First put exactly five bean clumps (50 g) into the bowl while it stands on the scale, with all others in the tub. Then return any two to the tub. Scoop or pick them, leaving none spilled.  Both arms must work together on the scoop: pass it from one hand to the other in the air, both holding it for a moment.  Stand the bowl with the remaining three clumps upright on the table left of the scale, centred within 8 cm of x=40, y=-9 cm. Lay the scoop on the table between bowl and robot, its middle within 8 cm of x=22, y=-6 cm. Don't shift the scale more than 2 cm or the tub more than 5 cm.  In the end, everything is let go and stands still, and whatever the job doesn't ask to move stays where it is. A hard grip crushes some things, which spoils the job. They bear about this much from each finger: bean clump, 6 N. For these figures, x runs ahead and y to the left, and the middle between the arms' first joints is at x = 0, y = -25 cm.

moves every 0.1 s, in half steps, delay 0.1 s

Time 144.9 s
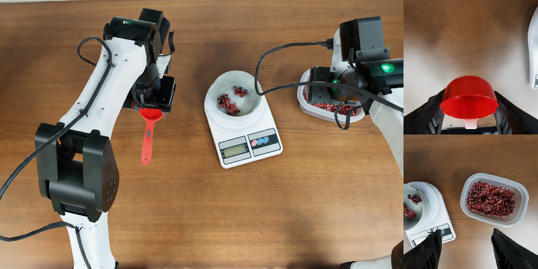C570 R557683337492590542600508502055 L468702333499600490600501494057

R356476373537402513500 L424488394506370495500
R358476374537402513500 L433490405506378495500
R359478373537404513500 L439494412505386496500
R358484374538404515500 L448496426505400496500
R356492378540404516500 L454498436505412496500
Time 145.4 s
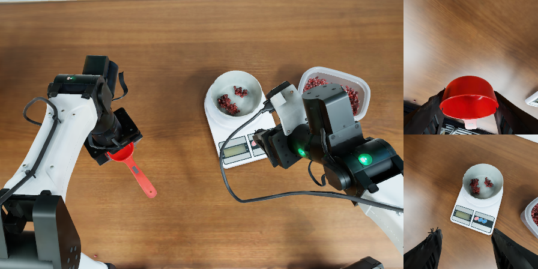C570 R523678311449572547573507568055 L451703309506600494573500568057

R356528391525422508500 L463496450505428496500
R357562401510442499500 L469496460503440497500
R363554430503470497500 L480494473504456499500
R373538458502492499500 L486494483504466499500
R398526481501508502500 L492506491499478498500
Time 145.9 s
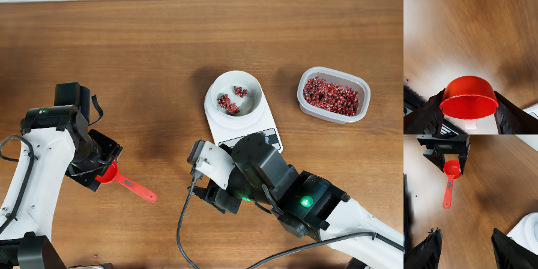C570 R490686291428564527535501594055 L446703301508600496546499589057

R411520494503514503500 L495518494493486498500
R433516501501514502500 L498516494493490498500
R447514503501514502500 L498512494494492500500
R465502508503512503500 L497504497497492500500
R474494509503510503500 L496502498499494498500
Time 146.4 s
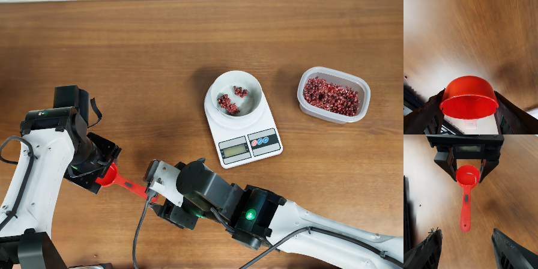C570 R475692288429565528537501593055 L446705300509599494543501590057

R497506505502508499500 L496502498499494498500
R514522501499506496500 L496502498
R517520501499506496500 L497502497
R517520501499506493500 L497502497
R513512503499504496500 L496502498
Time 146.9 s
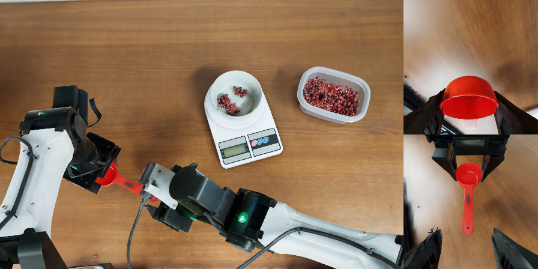C570 R474694288430565529539501592055 L446705300509599494542501591057

R513510503 L496502498
R511510501 L496502498
R511510501 L497502497
R511510501
R511510501
R511510501
R511510501
R510506502
R505502503
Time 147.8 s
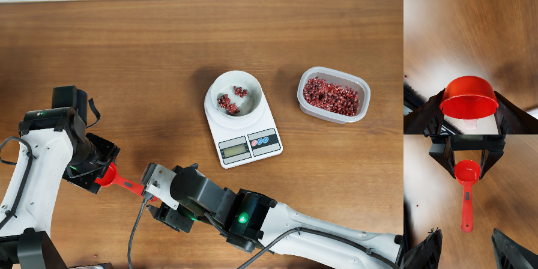C570 R475695288431566529540501592055 L445705300510599494541502591057

R503500503
R503498503
R503498503
R503498503
R503498503
R503498503
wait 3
R492498509503502503500
R482498515504500505500
R465504524505498506500
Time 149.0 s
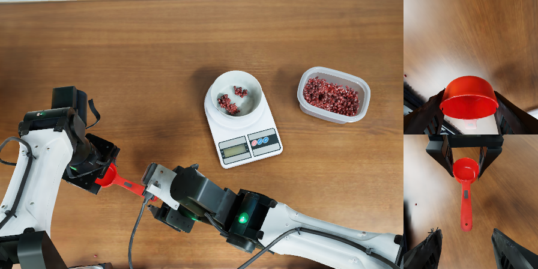C570 R475696288431566530540500592055 L445705300510599494540502592057

R453510531504496507500
R450508524504494507500
R451502513505492509500
R455500506505492506500
R460502505504492505500
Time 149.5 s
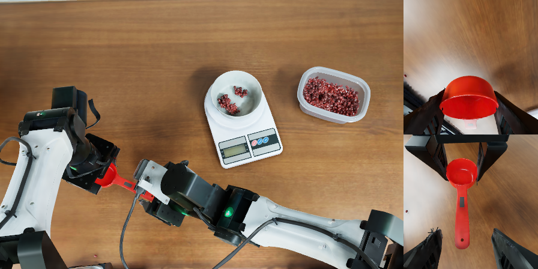C570 R470701291431565531541500591055 L445705300510599494540502592057

R460500508504492507500
R460498508504492507500
R463498505502492506500
R464496504502494506500
R481506495501494502500
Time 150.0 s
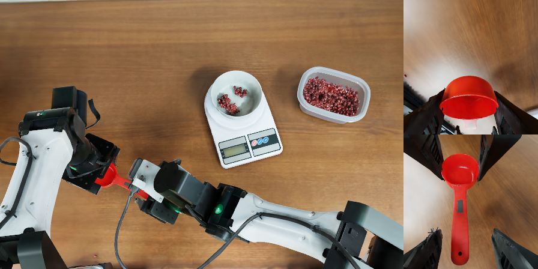C570 R466705293431566531541500591055 L445705300510599494540502592057

R497520487499494498500
R498516488499494498500
R498516488499494498500
R492508491500494500495
R492508491500494500495
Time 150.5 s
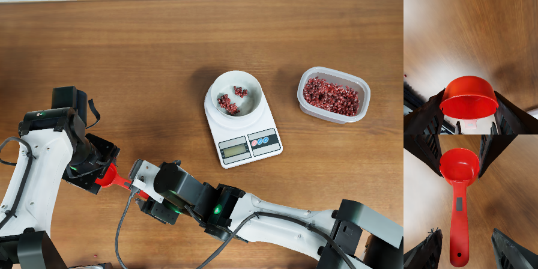C570 R467707293432567530541500591054 L445705300510599494540502592057

R492508491500494500492
R492508491500494500492
R492508491500494500492
R492506491500494500492
R494504490500494500492
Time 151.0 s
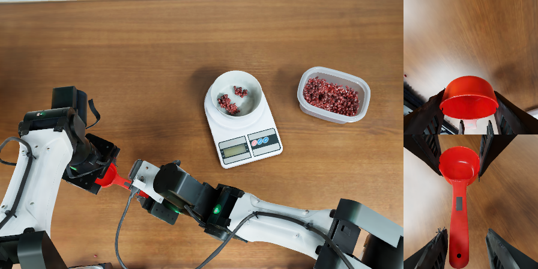C570 R467708293432567530540500592040 L445705300510599494540502592057

R495500491498494501492
R495500494498496501492
R497500497500498500492
R497500500501498502492
R498500501501500502492
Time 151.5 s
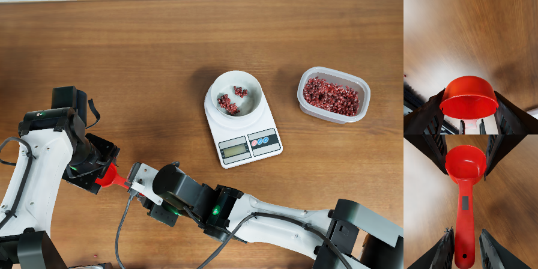C570 R466708291431567528538500593025 L445705300510599494540502592057

R500500503500500500492
R501500504502500499492
R501500504502500499495
R501500504502500499495
R501500504502500499506
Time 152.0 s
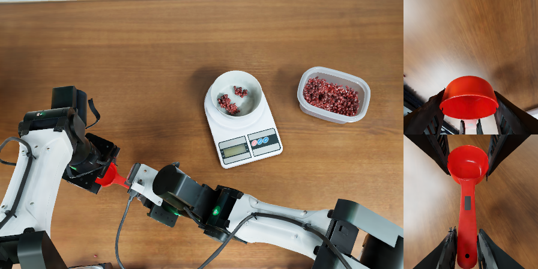C570 R466708291431567528538501593020 L445705300510599494540501592057

hold
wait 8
L500498503501500502531
L500498503501500502531
R496496501 L500498503501500502516
R496490501498504504500
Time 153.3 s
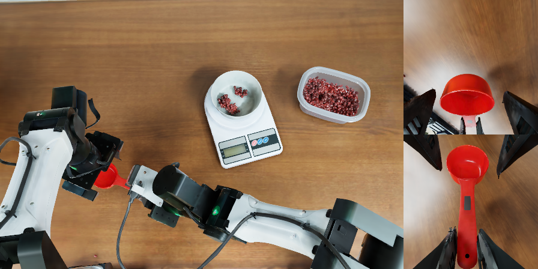C570 R466709291432568527536498593020 L445705300510599494540501592087

R496490501497504505500 L497476513507500502500
R497490503497504505500 L495454522513500503500
R497504503497504505500 L493432526517500501500
R496516501498504504500 L492416528521500503500
R497544500498504504500 L489422525510500502500
R503568500 L490432522500500500500
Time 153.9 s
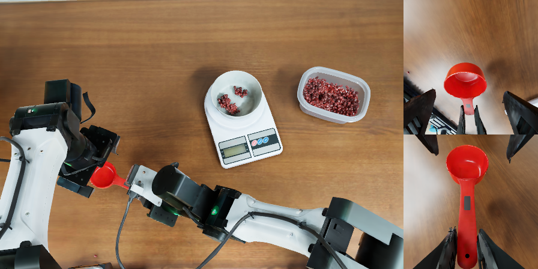C570 R465710292430566528536498593020 L445697301510599497540499592087

R512578495493504498500 L496440535503510500495
R515570493493504498500 L503448544506520500495
R509548495494504500500 L509456563516540500492
R507538496 L510462578523558499492
R507532496 L521474590524574498492
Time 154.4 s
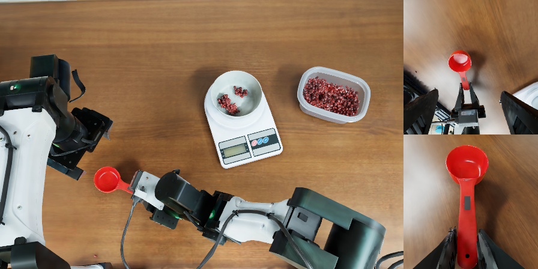C570 R465722292431567528536498593020 L444687308509600499549496587079

R509526495 L527480597524586498492
R509518495 L534484602526592497492
R507510496 L534484602526594497492
R507506496497504503525 L537482600525594495492
R507504496497504503525 L539482596525596495492
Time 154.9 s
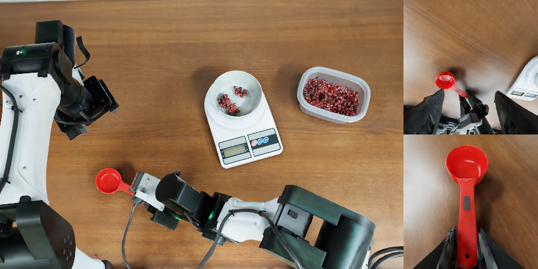C570 R465725292431567528536498593026 L446684326512599507585486551064

R509504495496504501514 L542484593525596495492
R509504495496504501500 L545486590525596495492
R510476497497504505500 L551488583526596494492
R512446498499504508500 L557490577526598494492
R525418495499504508500 L568490566525592492492
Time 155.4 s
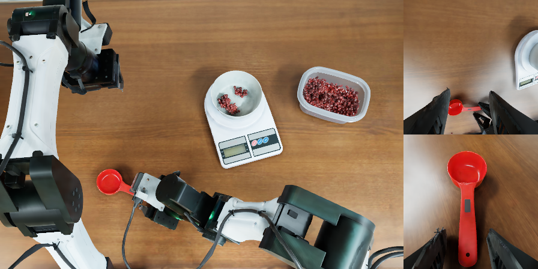C570 R466725291431567528536498593044 L452683345521597512598481490047

R532394494500506513500 L574492560525586492492
R555376493500508513500 L596496552519560492495
R579372494499512508500 L615498550515536493500
R611382498497522505500 L630514521503518495500
R631396500495532504500 L632530496493508495500
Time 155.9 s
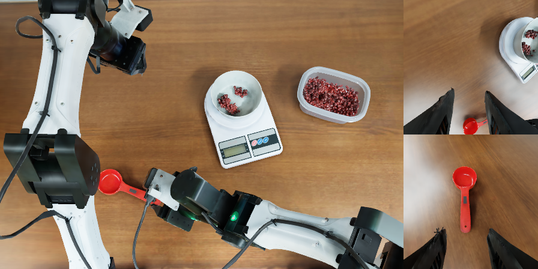C570 R478703289433568530539498592044 L469684354527596512586482453040

R646418500494538502500 L622530489493500495500
R652430503493542501500 L609532487492494496500
R638416512497544505500 L598516496497492497500
R625400518502542512500 L596500506502492496500
R612410515502540512500 L581520500497492500500
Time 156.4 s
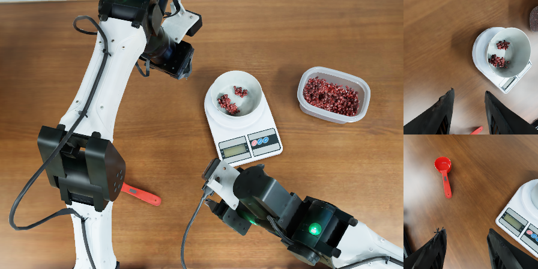C570 R510689288445573540558499582044 L490686352530595511584480450040

R604414515503536510500 L570540493493492501500
R591432509502532509500 L549526493498492501500
R580444506502526509500 L535508492503494500500
R562452503504520507500 L514506498504492499500
R548456501504514507500 L500502506506492498500
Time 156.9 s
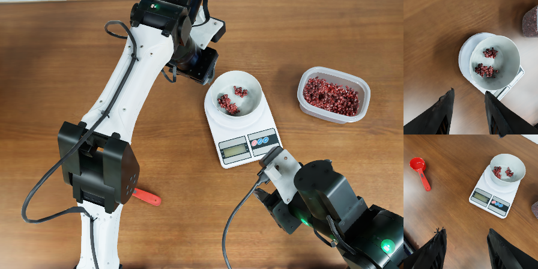C570 R529679289455574550573498569044 L499690352530595512585479452040

R528464500504508507500 L497514503500492500500
R517470499502506509500 L500522500497494503500
R503506495494500502500 L503520500
R494536492487498497500 L503522500497496503500
R492534491489498499500 L503516500
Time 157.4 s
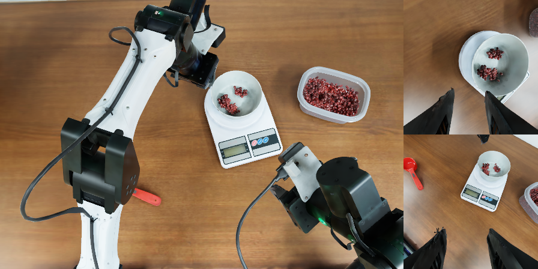C570 R535676290459575552576497565044 L499695352529595511586479453040

R495528491490500501500 L504510502
R496512493495500504500 L504510502
R495508494497500505500 L504510502
R495508494497502505500 L504510502
R496508493497502505500 L504510502
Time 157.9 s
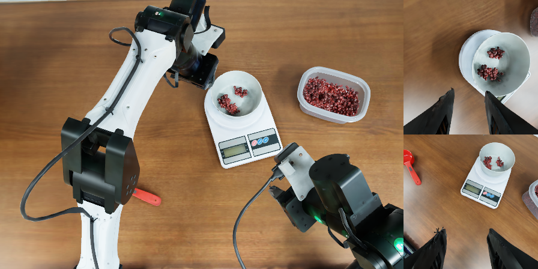C570 R535680289461578549575497566044 L499696352529595510586479453040

R496508493497502505500 L504510502
R496508493497502505500 L504510502
R496508493497502505500 L503510503
R496508493497502505500 L503508503
R495502494497502505500 L503504503
R495498497498502507500 L503502503
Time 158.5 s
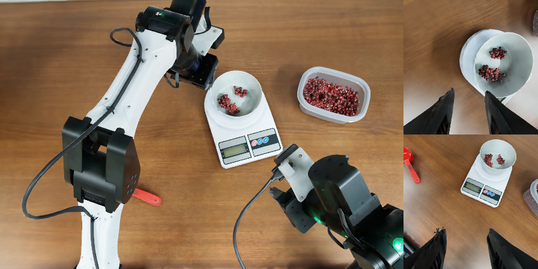C570 R535681289461579548575497566044 L499697352528595510587479455040

R496498498 L503502503
R496498498
hold
hold
hold
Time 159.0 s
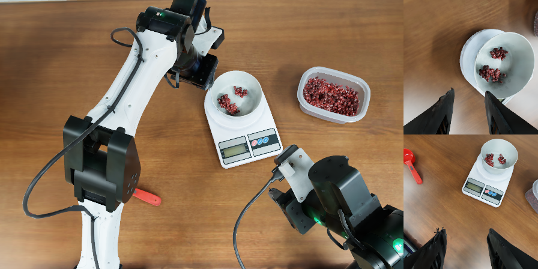C570 R535681289460579547576499565044 L499697352528596510587479455040

hold
hold
hold
hold
L519490510506502498500
